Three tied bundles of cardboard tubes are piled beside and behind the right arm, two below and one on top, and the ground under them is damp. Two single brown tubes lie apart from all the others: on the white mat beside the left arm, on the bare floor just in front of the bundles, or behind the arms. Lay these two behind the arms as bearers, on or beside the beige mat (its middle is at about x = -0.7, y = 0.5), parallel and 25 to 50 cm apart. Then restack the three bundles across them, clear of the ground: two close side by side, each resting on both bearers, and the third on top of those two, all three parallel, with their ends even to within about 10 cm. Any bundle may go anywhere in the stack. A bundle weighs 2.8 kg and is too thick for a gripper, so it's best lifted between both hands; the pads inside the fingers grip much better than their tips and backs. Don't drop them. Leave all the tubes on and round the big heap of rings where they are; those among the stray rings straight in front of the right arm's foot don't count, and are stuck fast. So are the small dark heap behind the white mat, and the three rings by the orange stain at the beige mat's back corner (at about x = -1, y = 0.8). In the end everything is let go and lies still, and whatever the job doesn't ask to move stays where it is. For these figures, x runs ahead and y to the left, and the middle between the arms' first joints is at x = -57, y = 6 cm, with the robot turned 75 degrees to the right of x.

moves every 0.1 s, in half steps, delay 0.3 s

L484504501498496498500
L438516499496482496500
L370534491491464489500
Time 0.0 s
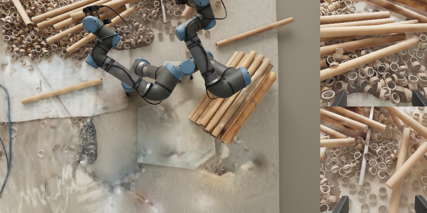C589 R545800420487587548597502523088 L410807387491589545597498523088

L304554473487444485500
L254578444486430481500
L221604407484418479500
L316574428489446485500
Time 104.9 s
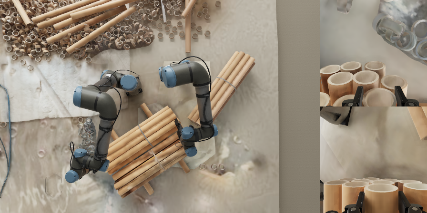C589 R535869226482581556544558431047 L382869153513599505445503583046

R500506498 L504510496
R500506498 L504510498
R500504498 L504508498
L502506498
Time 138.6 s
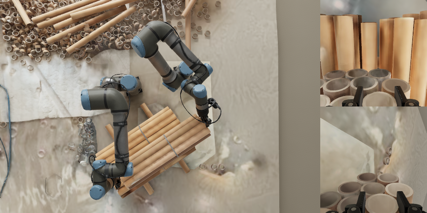C589 R579831221528567431538427443046 L427835138511599497446508584046

R467492485 L473494490
R467492485 L473494490
R467492485 L473494488
R477490488 L483492492
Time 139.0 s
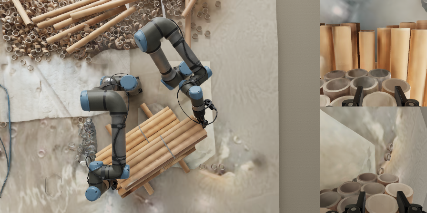C589 R574832219528567432538427443046 L422835136511599498446508584046

R477492488 L483492492
R475492488 L481494492
R467492485 L473494488
R467492485 L473494488
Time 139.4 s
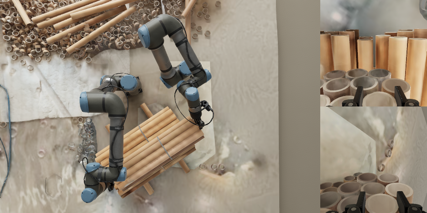C589 R569832217528567432538427443046 L417835134511599498446508584046

R467492485 L473494488
R467492485 L473494490498500498490
R467492485 L473494490
R467492483 L473494488
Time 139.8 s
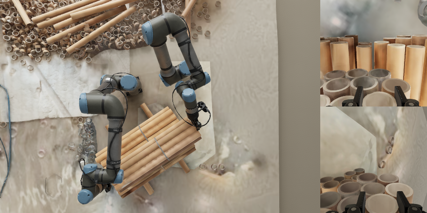C589 R563832216528567432538427443046 L411835132511599498446508584046

R477494488 L483494490
R477496488 L483496490
R475498488 L483498492
R471500485 L477500490
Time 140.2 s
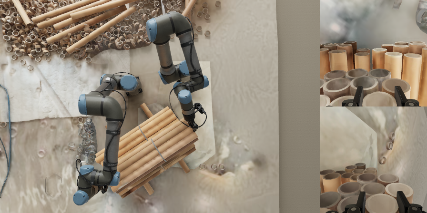C589 R558832214528567432537427443046 L406835130512599497446509584046

R475500488 L481500490
R477498488 L483500490
R479498488 L485500493
R485496491 L490496495
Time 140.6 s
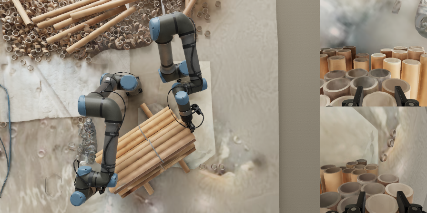C589 R554833212528567432537427443046 L402836129512599497446509584046

R491500493 L496500498
R494504495 L502504498
R496508496 L502510498
R496508496 L502508500
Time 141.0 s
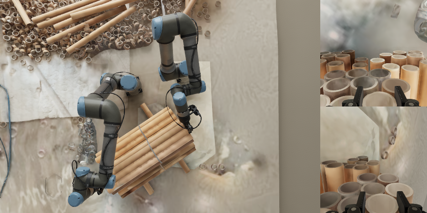C589 R551834211528567432537427443046 L399837128512599497446509584046

R496506496 L502508500
R496504496 L502506500
R496504498 L502504500
R496504498 L502504500
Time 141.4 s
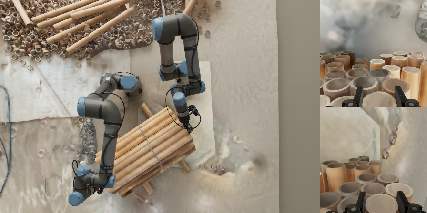C589 R551837211528567432537427443046 L399840127512599497446509584046

R496502498 L502504500
R496502496 L502504500
R496500496 L502502500
R496500496 L504502500
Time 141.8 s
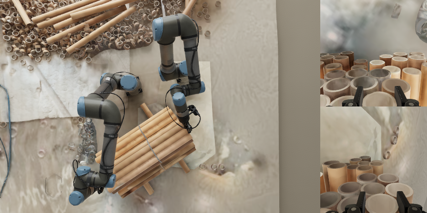C589 R550838211528567431537427443046 L398841127512599497446509584046

R498500498 L504500500
R498500496 L504500500
R498500496 L504500498
R498500496 L504500498
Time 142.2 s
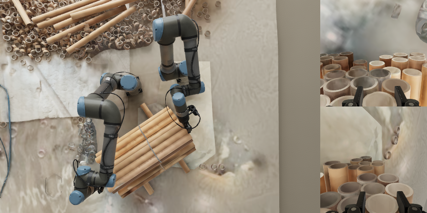C589 R550840211528567432537427443046 L398843127512599497446509584046

L504500500
R498500498 L504500500
R498500498 L504502500
R498500496498502498490
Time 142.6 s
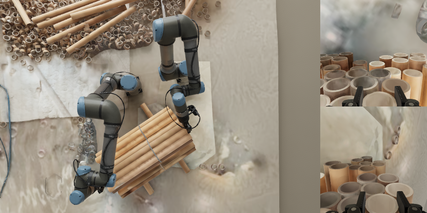C589 R550840211528567431537427443046 L398843127512599497446509584046

R498500496 L504500500
R498498496 L504498500
L504496500
L504494500
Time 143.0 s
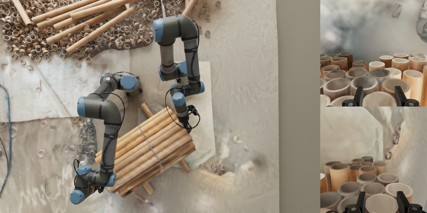C589 R550841211528567431537426443046 L398845127512599497446509584046

L504494500
L504494500
L504494500
L504494500
L504494500
R498498498498500500514 L504494500498500498514
R498498498498500500508 L504494500498500498508
R498498498498500502508 L504494500498500498508
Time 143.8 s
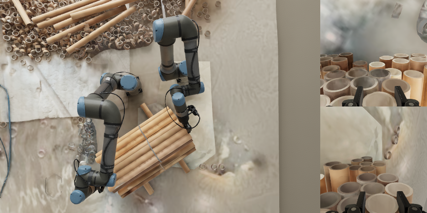C589 R550841211528567431536426443046 L398845127512599497446509584046

R498498498500500502505 L504494500
L502496502
R498498500 L502496502
L502496502
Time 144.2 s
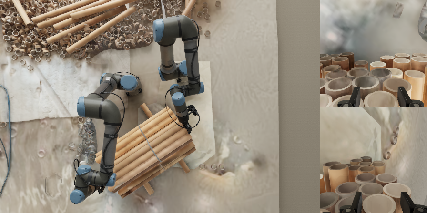C589 R550841210529566431536426444055 L399845127513599496446510584054

L502496502
L502496502
L502496502
L502496502
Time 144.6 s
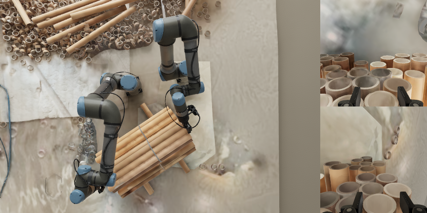C589 R550841211528566431537426444054 L399845127513599496446510584054

L502496502
R498494504 L500486502
R497486510 L498478502
R496472522 L494460499
R498464528 L488452499
R498440524 L488430497
R499424516 L490418499
R499408506 L494406499
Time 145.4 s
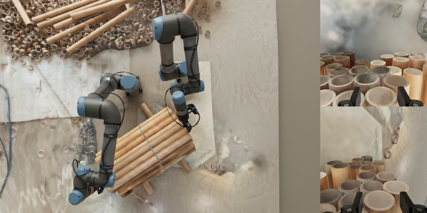C589 R550838213528567431537426444054 L398841127513599496446510584054

R502410504 L496408502
R502440500 L498442500
R502474500 L498476500
hold
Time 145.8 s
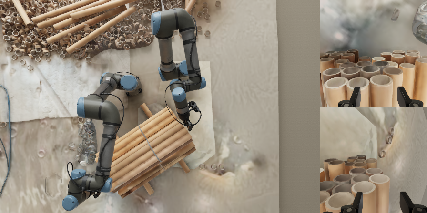C589 R549825216528567431537426444054 L397826127513599496446510584054

hold
hold
hold
hold
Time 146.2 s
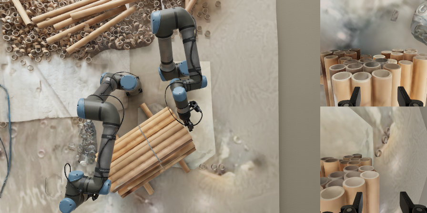C589 R549820216528566431537426444054 L397821127513599496446510584054

hold
hold
hold
hold
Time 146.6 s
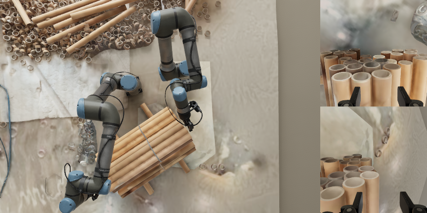C589 R549820216528566431537426444054 L397821127513599496446510584054

hold
hold
hold
hold
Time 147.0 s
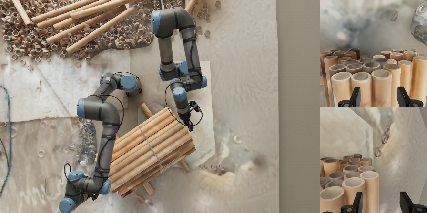C589 R549820216528566431537426444054 L397821127513599496446510584054

done
